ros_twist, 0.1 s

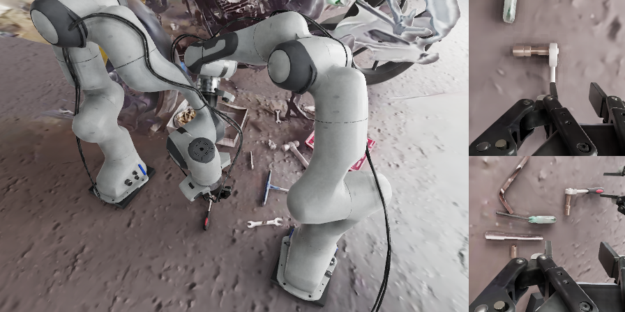R 189 114 180, -60 -21 -77, -72 -28 63, 55. L 12 -14 79, 21 7 -98, 33 -94 0, 40. Camera -437 -309 898, 61 29 -74, 43 -90 1

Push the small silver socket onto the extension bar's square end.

finished: true
